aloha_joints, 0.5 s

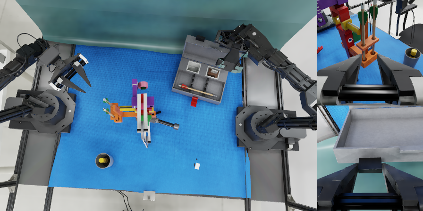R joints -48 -12 18 -15 71 -121, 286 -283 236, 31 -7 -95, 24 97 1, 36. L joints 70 -30 52 109 -101 -61, 47 248 287, -58 -78 -23, -79 61 -6, 23. Camera -195 -21 1047, 25 1 -97, 8 -100 1
[1.224, -0.520, 0.911, 1.910, -1.762, -1.064, 0.35, -0.839, -0.203, 0.323, -0.267, 1.232, -2.113, 0.54]

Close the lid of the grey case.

[1.224, -0.520, 0.911, 1.910, -1.762, -1.064, 0.36, -0.338, -0.345, 0.630, -0.746, 1.235, -1.461, 0.43]
